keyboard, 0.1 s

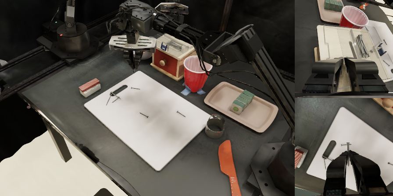R -44 522 672, 5 99 9, 98 -3 -18, 2. L 118 495 853, 24 58 -78, -79 -35 -50, 0. Camera 619, 0 71 70, 100 0 0

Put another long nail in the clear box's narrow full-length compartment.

R> d9 r11 w8 q4 x2 L> d1 r1
